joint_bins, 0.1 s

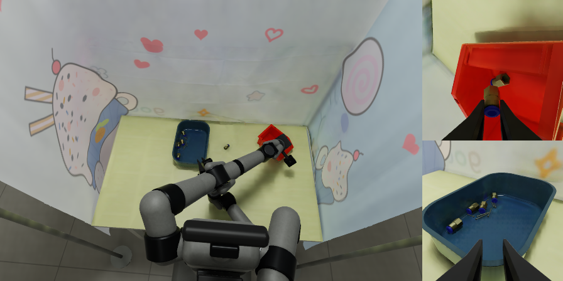R joints 21 18 -41 -116 -7 11 7, 412 104 76, 82 54 -18, 55 -84 0, 20. L joints -33 -37 -45 -27 -88 4 -37, 541 -278 67, 52 -34 -79, -41 70 -58, 15. Camera -100 34 1182, 49 2 -87, 8 -100 2

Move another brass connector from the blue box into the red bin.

128 128 128 128 128 128 128 58 145 121 156 119 86 117 124 0
